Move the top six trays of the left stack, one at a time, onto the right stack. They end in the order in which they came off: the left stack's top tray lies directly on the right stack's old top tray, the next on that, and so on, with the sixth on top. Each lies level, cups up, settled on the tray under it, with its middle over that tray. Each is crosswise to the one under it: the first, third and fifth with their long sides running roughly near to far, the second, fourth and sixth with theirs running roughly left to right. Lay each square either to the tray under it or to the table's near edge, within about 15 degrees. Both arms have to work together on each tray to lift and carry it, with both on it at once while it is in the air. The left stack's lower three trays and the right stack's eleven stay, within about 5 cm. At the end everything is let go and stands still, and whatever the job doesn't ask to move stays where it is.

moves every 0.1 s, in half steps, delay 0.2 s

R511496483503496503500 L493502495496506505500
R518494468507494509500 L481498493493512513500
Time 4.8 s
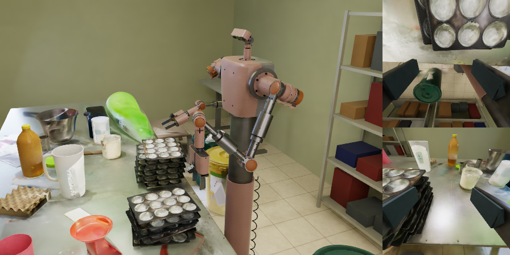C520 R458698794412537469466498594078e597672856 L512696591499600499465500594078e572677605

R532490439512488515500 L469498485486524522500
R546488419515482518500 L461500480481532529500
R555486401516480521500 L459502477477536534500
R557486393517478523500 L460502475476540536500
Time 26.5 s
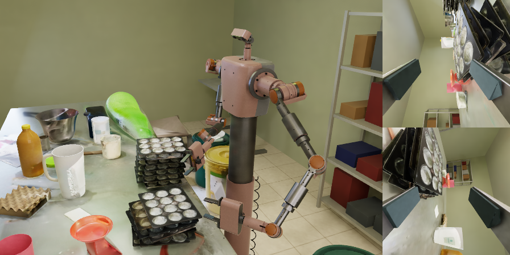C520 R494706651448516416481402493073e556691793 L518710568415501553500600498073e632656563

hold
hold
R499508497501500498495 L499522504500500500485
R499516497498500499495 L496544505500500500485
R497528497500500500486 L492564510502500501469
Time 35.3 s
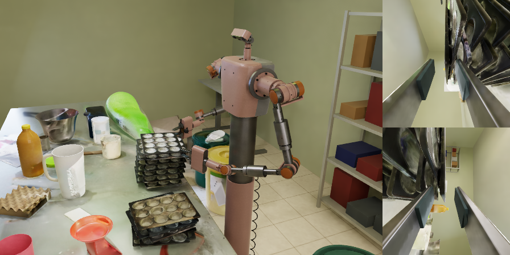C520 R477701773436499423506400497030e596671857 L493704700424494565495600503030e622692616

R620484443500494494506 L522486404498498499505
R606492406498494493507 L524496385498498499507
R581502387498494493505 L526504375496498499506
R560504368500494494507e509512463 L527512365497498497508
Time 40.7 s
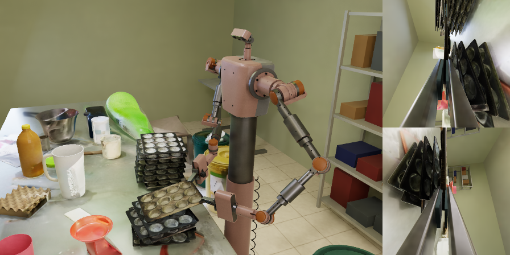C520 R501719640453513413484401493003e548688784 L518719599421509561516599506003e638659567

hold
hold
hold
hold
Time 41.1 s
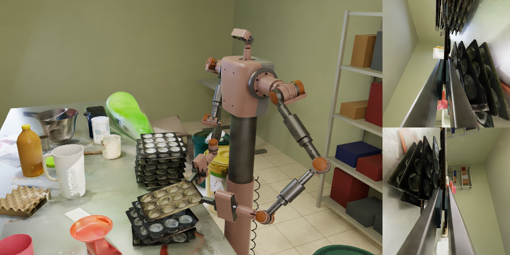C520 R501719640453513413484401494003e549688784 L518719599421508561516599507003e638658567

hold
R500482500 L502482501
R499464502499500504498 L501466503
R500454519 L500456519499500504498
R498454535499502504498 L497454537
R493456566e493522572 L495454562499502504498
R493454585499502504498e466526596 L494454583499504504498
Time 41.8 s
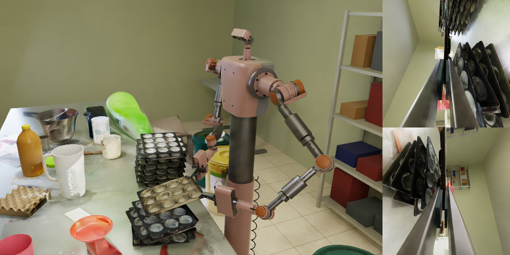C520 R501713641453512413485401494003e552689786 L518713600421508560515599506003e640656566

R494458593500502506498 L492454593498504506498
R493456595500502506498 L490454592501504504498
R496452594499502504498 L491454590501504504498
R493456595500502506498 L492452595499504504498
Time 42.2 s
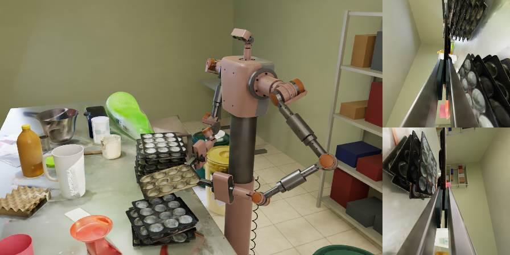C520 R500703656451510414488401495003e550693802 L516704615421506561512599505003e644655567

R493460597500504506498 L491456597499504504498
R493462597500504506498e508496590 L489458596500504506498
R491466601500502506498 L488464600500502506498e492542535
R488472604500502506498 L484470603501502504498
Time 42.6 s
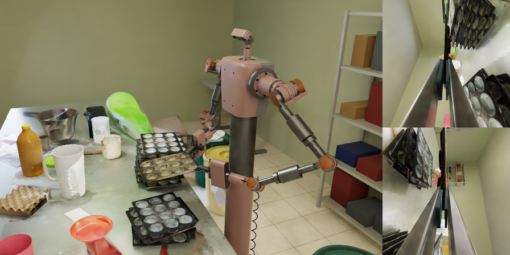C520 R499693678448508415491400496003e546694824 L513694636423504564509600504003e645660571

R485480614500504506498 L481478612501504504498
R481486623500504506498 L478482622500506506498
R482494627502504507498 L476488625500504506498
R479496629501504509498e572454607 L474494627499504508498e458566576
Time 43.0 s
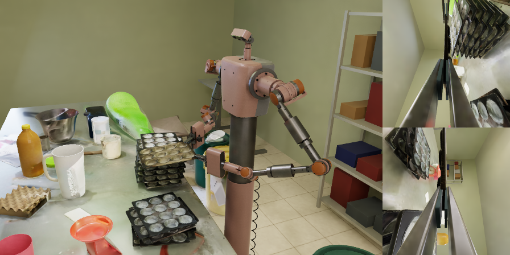C520 R496688696446506416495400497003e547692841 L510689655424502565505600503003e642667577

R479500629501504509498e597448592 L474496627500504506498
R479502630502506507498 L474498627500504506498
R478504628502506507498 L474500625500504506498
R478506626502504507498 L473502624500504506498
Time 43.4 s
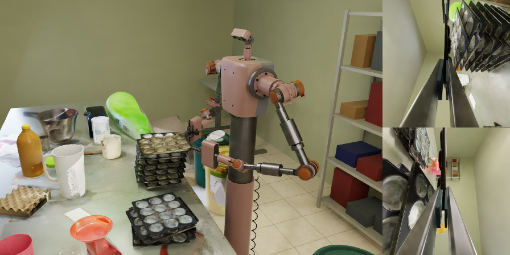C520 R492687725444502417500400498003e564681863 L505688683426499567500600502003e632681593

R481510619502504507498 L476504615500504506498
R479510612501506504498 L479506607501504504498
R484510586501506504498 L483508583501504504498
R488508564 L486506563
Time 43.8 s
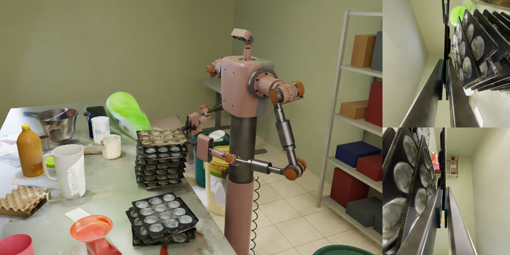C520 R488687749442499418504400498003e588671867 L500689707428495569496600502003e624690610

R492504533e507488509 L495504532
R498502512 L499502510
hold
hold
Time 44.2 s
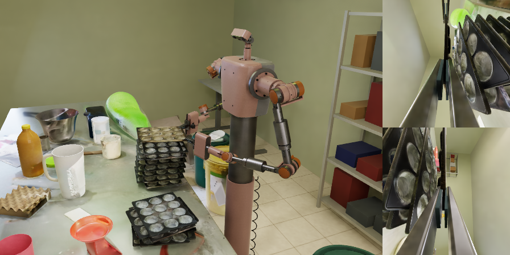C520 R487688759441498419506400498003e594666867 L498690717429494570494600502003e620693619

hold
R500514500 L499514502
R500528500 L499528502498500499498
R498540499498500499498 L500540500
R498544499 L500542500496500499498
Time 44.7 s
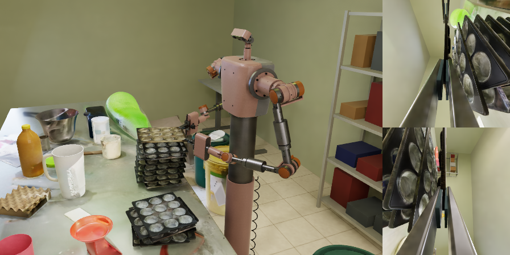C520 R487689760441498419506400498003e594666867 L498691717429494571494600502003e620693619

R500538500498502499498 L502534501
R500528500 L502524501
R497514501500500500528 L500514500500500500528
R500506500500500500528 L500506500500500500528
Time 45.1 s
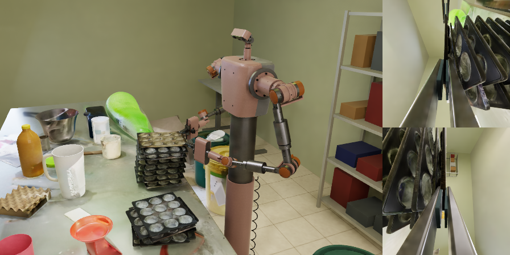C520 R487697760441497419506400500003e596669861 L498698717429496571494600500003e621693621

R500504500500500500513 L500502500500500500513
hold
hold
hold
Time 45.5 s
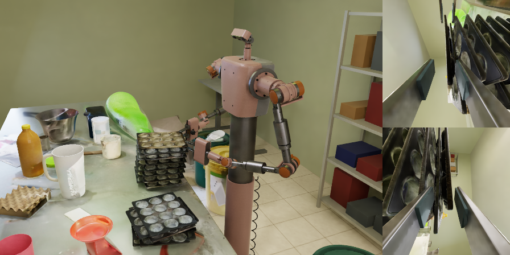C520 R487699759441497419506400499030e597670860 L498698717429495571493600500030e621693621

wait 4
R516500521 L519502483
R530502541 L536504464
R544502514501500496500 L536502447
R552498478 L528498440499498497500
R565490426500500494509 L517494430499496497500
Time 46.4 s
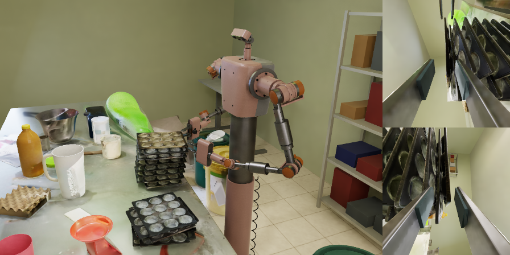C520 R490699763441497419506400500030e599668861 L501699714429495571493600500030e624692619

R570488393501500490509 L511492423500494500500
R563484378501500490509 L509498399500492500508
R550486378503500492506 L510506378501492498508
R530488394502500494505 L509516363499490497508
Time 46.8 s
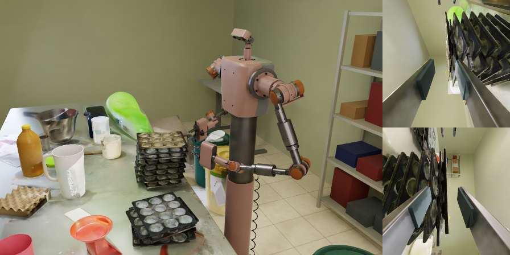C520 R503699748441502420500400497041e606665856 L505698698427496569493600499032e632688609

R513490409499498496500 L509520361499490497506
R504494418499498496505e441550494 L510524359499490497506
R498494423501500496500e422554498 L510524359499490497505
R500494423501498496500 L510526359499490497506
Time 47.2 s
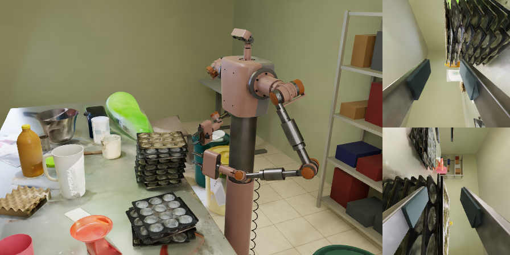C520 R508697728440506420495400496049e603671849 L507700671423496564494600500044e640682597

R500496423 L510526359499490497505
R498496423501498496506 L510526359499488497506
R495498420502500494506e417548460 L510526359499488497505
R489506411501498496506 L509528361499490497507
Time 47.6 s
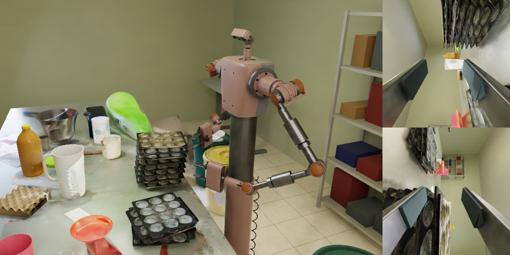C520 R507696715441508420493400495051e590680848 L509704646419497559496600499051e644675589

R481514406501498496500 L509526363499490497505
R467526397501500496505 L510528365499490497506
R461534390499500496500 L509528369499490497500
R457540389500500494506 L508528376499492497505
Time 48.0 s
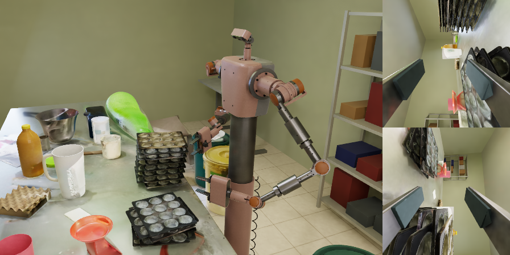C520 R504699695441512420489401493062e574690833 L511710615415499552498600499063e646669582

R452542385502500494505 L507528375498492499500e474496484
R452540385502500494505 L506526377498490499506e471500487
R453542388502500494500 L506526377499490497505
R462532410e462486404 L505522402501492498500
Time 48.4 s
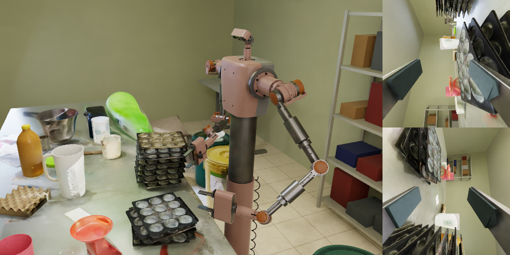C520 R497707676442515420485401492069e566693814 L513715592412500547499600499069e642667577

R470524430501500496500e465486426 L504516425
R484510462 L501508462
R494502487 L498502487
hold
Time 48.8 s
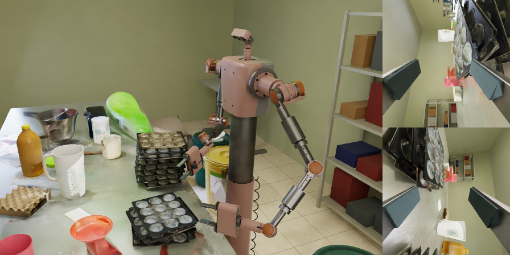C520 R488715656442518420481402491072e559691793 L514720571409501542500600498074e635667574

hold
hold
R500510500500500500495 L497522501500500500484
R501518498500500500495 L494542504500500500484
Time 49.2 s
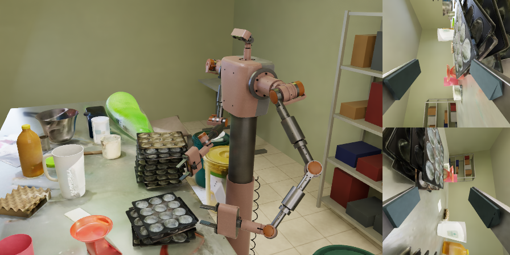C520 R488715655442518420481402491072e559690792 L514720570409501542500600498074e634667574

R499528497500500500486 L487562506503498499468
R499530496500500500487e489500494 L482568508504500501473
R499530497502500501487e459508507 L472548513502500501486
R499522497502498505490 L462522518502500501492
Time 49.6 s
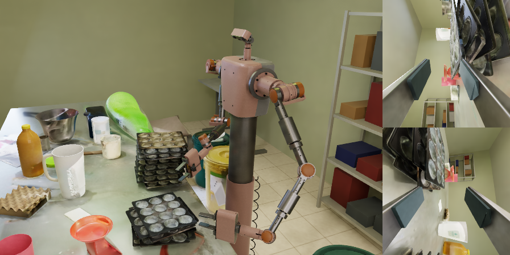C520 R487718655442517420482402492061e562689789 L513727570409500542500600500042e628670577

R499520497501498503490 L464504517
R501518496501498503493 L467502516
R501508498e473504505 L480500510500500500471
Re483502505 L492500504500500500471
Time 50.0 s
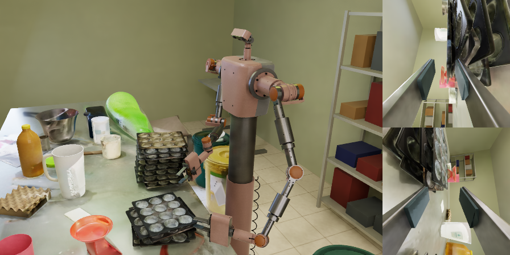C520 R487723654443518420480402493044e556690790 L506733574409499542499600501029e617675580

L500500500500500500491
hold
hold
hold
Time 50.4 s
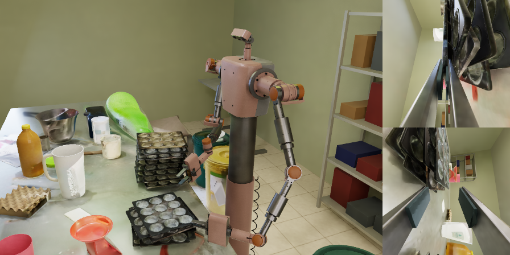C520 R487725655443518420480402492042e553690791 L505734575409500542500600500003e617675580

L499488502502500494498
L499478502505500487498
R501500498 L506468508508500484498
R499500497e475502506 L510466514509500482498
R497502497e467502503 L524470534508502484498
R496502494 L536474549507502487498
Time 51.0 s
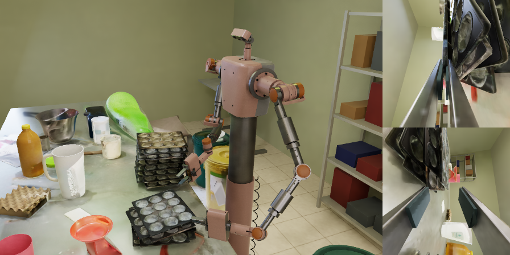C520 R487725654443518420480402492042e552690791 L505730576410507542510599504003e626671577

R488504481 L533482546505502491498
R479508471 L525486532503500492498
R474506465 L512492515
R475506463 L502496505
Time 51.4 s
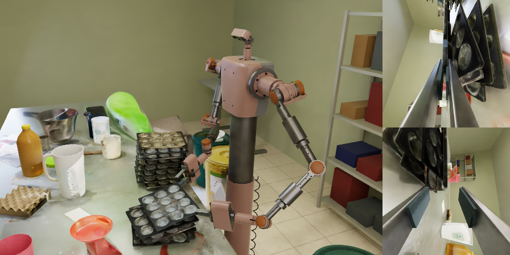C520 R485726652443518420480402492042e547690789 L510726585411513543518598508003e638666574

R485504478502500501460
R494500492502500501460
R498500499500502500477
hold
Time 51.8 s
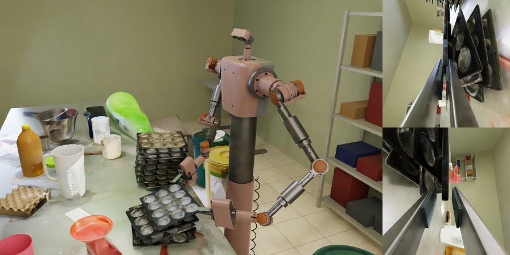C520 R481727647443518420481402491013e542687783 L511726586411514543519598508003e640665574

hold
hold
hold
hold
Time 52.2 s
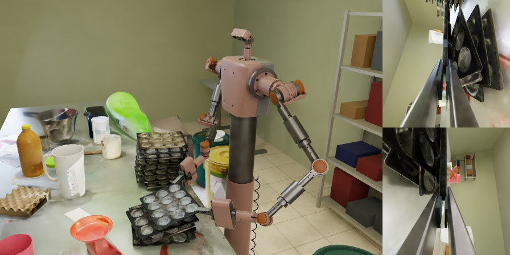C520 R481726647442518420481402491003e542687782 L511726586411514543519598508003e640665574

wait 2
R499482502 L500482500
R499464502 L502464501499500502498
R503452516 L506450513
R509448529497502501498e513516541 L508446524499502504498
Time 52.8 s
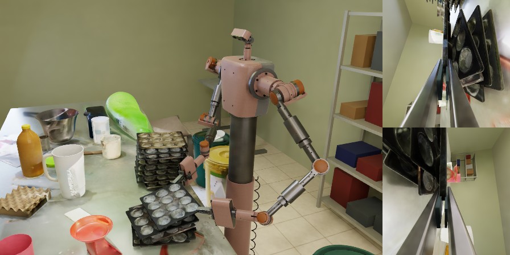C520 R481724647442518421481402491003e543688784 L512724586411514543520598508003e642664574

R517444553e501524568 L514440550498504506498
R528440570497502503498 L520438569
R529440580 L523436578499504504498
R530438581497504501498 L525434579499504504498
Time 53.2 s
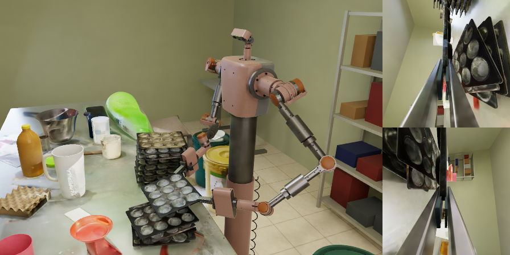C520 R483713654441517421483402492003e547691792 L513712593411512543517598508003e649660573

R530436581497504503498 L523434578499504504498
R530436581e506508579 L523434578498504506498
R530438581499504504498e507506577 L522434580498504506498
R528438582 L520436581498506506498
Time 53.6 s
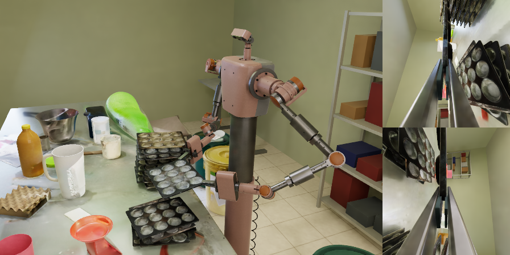C520 R488701668439514422485401494003e550694807 L517701606411511545516599506003e657657575

R521446588499504504498 L511444587498506506498
R515452595497504503498e530494581 L505452593498506506498
R501466609498506506498 L491462607500506506498
R491474620498506506498 L480470616499506508498e477556541
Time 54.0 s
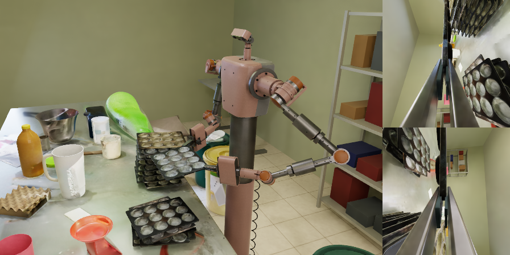C520 R494688688436512424488401495003e552694825 L520688625413509548513599505003e663656579

R480486627497506508498 L465482621499506508498
R473494628497506508498 L458490623499508508498
R471498628500508506498 L454494624499508508498
R471498628499508508497e560446600 L454494624499508510498
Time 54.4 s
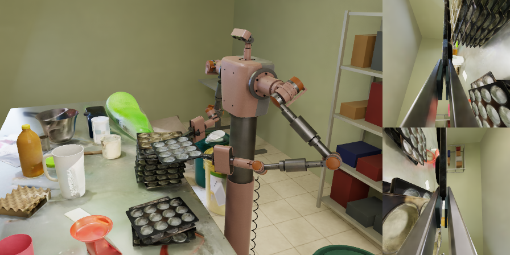C520 R491683712432507427492400497003e558689846 L515684648415505552508600503003e657667587

R469498627499506508497e574440590 L453494625499508508498
R469502627500506506497 L451494625499506508498
R462502623500506506497 L446498621499506508498
R458504617501508509497 L440498614499508508498
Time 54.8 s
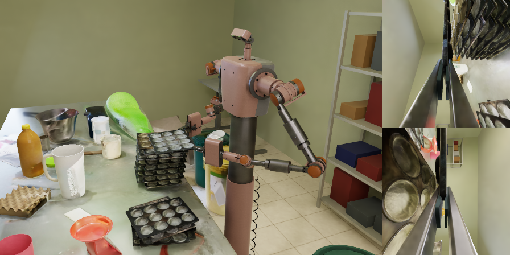C520 R485683738428503430498400499003e568679866 L506683672417501556503600502003e643680597

R452506604500506506497 L436500600497508508498
R451508591502504507497 L436502590498506506498
R459506568501504504497 L446502568500504506498
R468504548501504504497 L459504549
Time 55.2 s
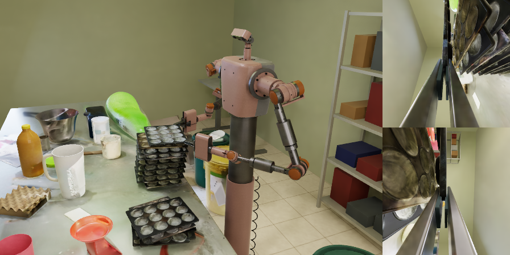C520 R477683760425499434502400500003e571668880 L494684694420498560498600501003e627689610

R482502526 L480502525
R495502507 L493498508
hold
hold
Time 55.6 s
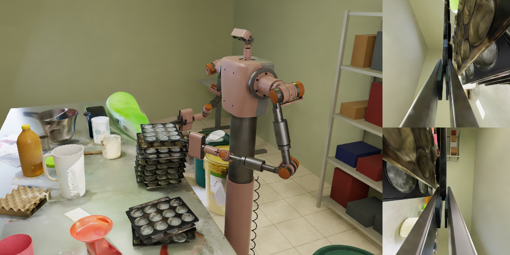C520 R471684769424497435504400500003e565663887 L487685702421497561496600501003e619692617

R500512500 L499514502
R500522500504500501497 L499530502501502503498
R501530498 L500540500
R500534500504500501497 L499544497503500503498
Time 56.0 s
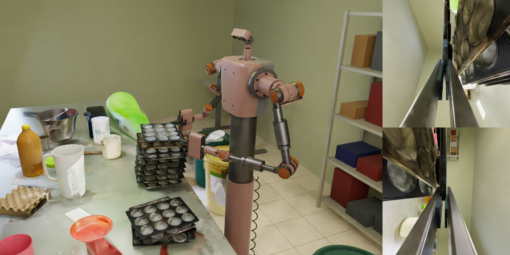C520 R471685769424497435505400499003e564663887 L487686702421496561496600501003e619692618

R501528498 L498538499
R501522498502500501497 L499530502
R500512500501500503527 L499514502501500503528
R500504500500500500528 L500506500500500500528
